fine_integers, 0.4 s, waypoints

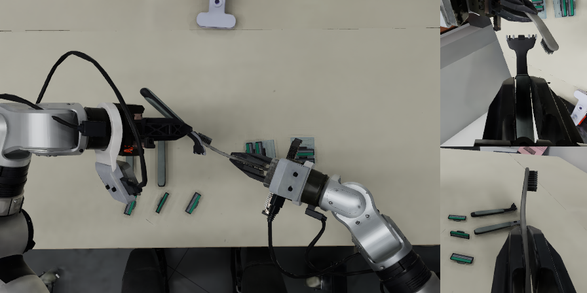R 273 -57 146, 40 89 -23, 91 -36 18, 5. L 301 22 232, 10 -81 -58, 24 59 -77, 13. Camera 159 -31 852, 19 0 -98, -2 -100 0
27321,-5671,14627,-16404,-12961,-14731,516,30115,2183,23181,2463,26160,-13166,1265

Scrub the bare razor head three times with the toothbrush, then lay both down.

30591,-4486,9924,-22141,-7463,-15900,0,30130,2182,23186,2447,26159,-13168,0
